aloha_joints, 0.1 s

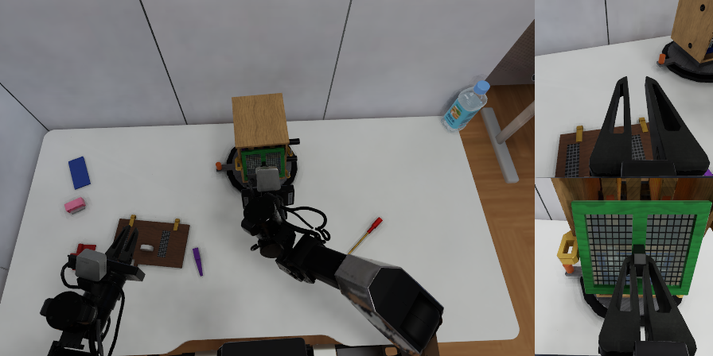R joints 50 117 -75 -23 -44 14, 420 -18 171, 96 6 -26, 6 -100 -1, 8. L joints -11 70 -7 -60 -6 0, 290 257 180, 95 -28 -9, -28 -96 0, 16. Camera 72 -12 879, 42 -1 -91, -5 -100 -1
[-0.190, 1.216, -0.128, -1.047, -0.105, -0.001, 0.16, 0.870, 2.041, -1.314, -0.396, -0.766, 0.245, 0.08]

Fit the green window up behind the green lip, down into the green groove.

[-0.190, 1.216, -0.128, -1.047, -0.105, -0.001, 0.16, 0.858, 2.058, -1.346, -0.380, -0.756, 0.240, 0.00]
